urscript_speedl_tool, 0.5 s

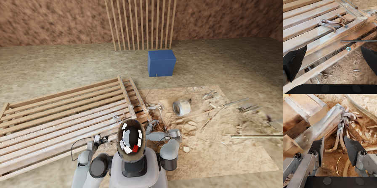R 134 1438 595, 29 68 68, 91 0 -40, 35. L -390 1126 375, 17 58 80, 98 0 -21, 92. Camera 1562, 0 77 63, 100 1 0

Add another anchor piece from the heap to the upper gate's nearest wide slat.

speedl(in_tool([-0.042, 0.024, 0.081, -0.17, 0.01, 0.17]), a=5) # right
rq_move(154) # right
speedl(in_tool([0.000, 0.000, 0.000, 0.00, 0.00, 0.00]), a=5) # left
rq_move(0) # left
